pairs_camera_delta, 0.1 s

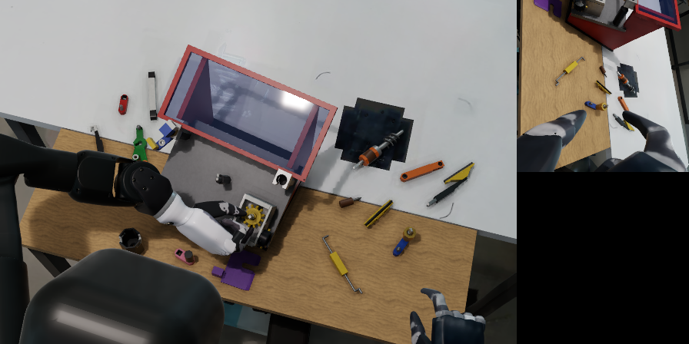R 247 204 1111, -28 -44 86, 27 -89 -37, 36, tips 2 87 169, 1 142 182, -12 97 120, -32 101 120, -51 103 119. L -20 88 1284, 75 -33 57, 40 92 0, 23, tips -13 110 155, -14 158 161, 5 116 106, 20 117 104, 41 119 105. Camera 1315, 0 -41 -91

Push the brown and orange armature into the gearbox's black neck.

R: position x=-2 y=-8 z=+11 rotation rx=-1.0 ry=+2.6 rz=-1.8 grip=+7 thumb thumb_x=+0 thumb_y=+0 thumb_z=+0 index index_x=+0 index_y=+0 index_z=+0 | L: position x=-9 y=+1 z=-5 rotation rx=-0.9 ry=+0.2 rz=-0.9 grip=+6 thumb thumb_x=+0 thumb_y=+0 thumb_z=+0 index index_x=+0 index_y=-1 index_z=+0
